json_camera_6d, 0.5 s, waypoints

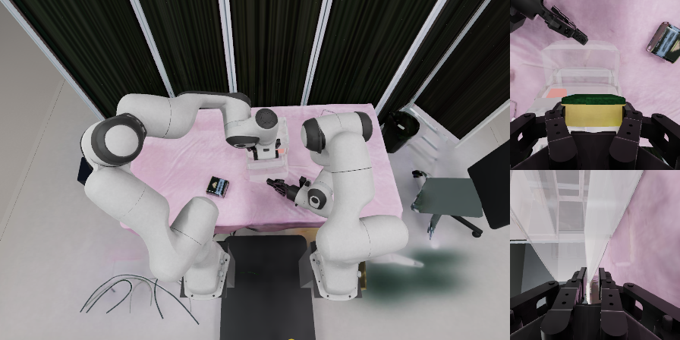R 77 62 1375, -82 -37 43, 18 54 82, 14. L 31 -86 1175, -1 22 98, -99 10 -3, 54. Camera 1323, -2 -45 -89
{"right": {"position": [0.077, 0.062, 1.375], "rotation": [0.539, -0.751, 0.381, 0.178, 0.543, 0.820], "gripper": 0.014}, "left": {"position": [0.031, -0.086, 1.175], "rotation": [0.105, 0.970, -0.217, -0.994, 0.099, -0.035], "gripper": 0.054}}

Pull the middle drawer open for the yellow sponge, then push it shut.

{"right": {"position": [0.079, 0.068, 1.374], "rotation": [0.535, -0.758, 0.374, 0.191, 0.540, 0.820], "gripper": 0.000}, "left": {"position": [0.041, -0.038, 1.216], "rotation": [0.097, 0.995, -0.039, -0.995, 0.096, -0.025], "gripper": 0.014}}
